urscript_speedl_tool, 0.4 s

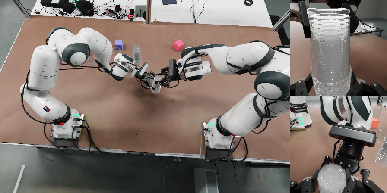R 89 951 538, -84 53 8, 10 0 100, 54. L 96 1048 535, 82 34 -46, -49 -1 -87, 69. Camera 1124, 1 92 39, 100 -1 0

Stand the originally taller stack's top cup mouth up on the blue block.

speedl(in_tool([0.047, 0.000, -0.029, -0.03, 0.08, -0.06]), a=5) # right
rq_move(102) # right
speedl(in_tool([0.000, 0.000, 0.000, -0.01, 0.00, 0.00]), a=5) # left
rq_move(68) # left
